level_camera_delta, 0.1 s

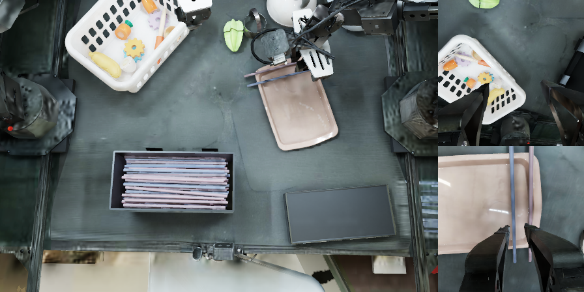R 157 771 353, -20 98 -2, -26 -3 97, 16. L -70 558 367, 0 100 1, 26 1 -97, 61. Camera 838, -3 98 21, 100 3 0

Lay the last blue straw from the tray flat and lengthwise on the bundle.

R509518501498501495501 L500500500500500500499
